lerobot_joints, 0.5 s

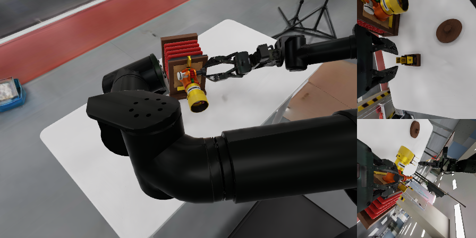R joints -29 -40 54 -75 -7 -29 9, 533 -58 163, 59 80 -14, 70 -42 57, 28. L joints 95 130 81 -84 -78 -43 -19, 567 246 114, 42 -16 -90, 35 94 0, 43. Camera 73 535 789, 45 -44 -77, -70 -71 0
{"right_j1.pos": -28.6, "right_j2.pos": -40.4, "right_j3.pos": 53.6, "right_j4.pos": -75.2, "right_j5.pos": -7.4, "right_j6.pos": -29.1, "right_j7.pos": 9.0, "right_grip.pos": 30, "left_j1.pos": 94.8, "left_j2.pos": 129.8, "left_j3.pos": 80.6, "left_j4.pos": -83.8, "left_j5.pos": -77.6, "left_j6.pos": -43.0, "left_j7.pos": -18.9, "left_grip.pos": 47}

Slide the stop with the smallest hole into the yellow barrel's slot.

{"right_j1.pos": -28.6, "right_j2.pos": -40.4, "right_j3.pos": 53.6, "right_j4.pos": -75.2, "right_j5.pos": -7.4, "right_j6.pos": -29.1, "right_j7.pos": 9.0, "right_grip.pos": 0, "left_j1.pos": 95.7, "left_j2.pos": 132.4, "left_j3.pos": 80.5, "left_j4.pos": -79.8, "left_j5.pos": -79.2, "left_j6.pos": -41.6, "left_j7.pos": -16.7, "left_grip.pos": 46}
